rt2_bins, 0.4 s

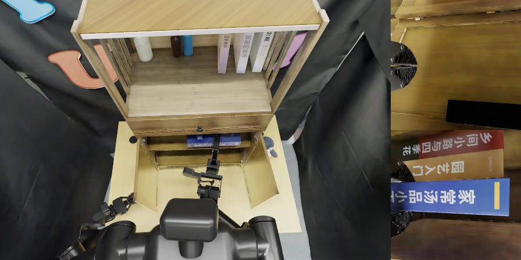R 444 -123 454, 98 -21 -3, 3 -1 100, 35. L 260 280 191, 51 -86 -9, -86 -51 0, 0. Camera 24 -26 1427, 44 0 -90, -3 -100 -2

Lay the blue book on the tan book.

0 128 128 128 128 128 128 255 128 128 128 128 128 128 255
